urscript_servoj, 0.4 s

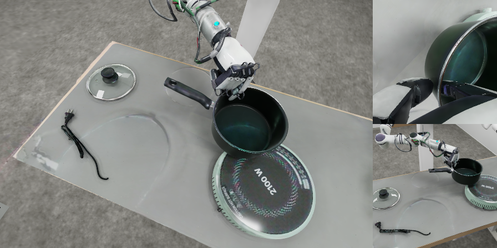R joints 39 -50 -148 103 -17 -25 52, 498 121 157, 36 18 -92, 82 40 40, 4, tips -5 54 156, -4 83 158, -13 67 90, -30 69 81, -48 69 74. Camera 802 -5 559, -46 1 -89, -2 100 2
servoj([0.6885, -0.8659, -2.5765, 1.8043, -0.2971, -0.4419, 0.9131])
rq_move(245)
set_thumb([-0.005, 0.054, 0.156])
set_index([-0.004, 0.083, 0.158])
set_middle([-0.013, 0.067, 0.090])
set_ring([-0.030, 0.069, 0.081])
set_little([-0.048, 0.069, 0.074])

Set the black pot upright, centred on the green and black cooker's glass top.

servoj([0.8024, -1.0688, -2.6041, 1.5793, -0.2917, -0.4748, 0.8695])
rq_move(255)
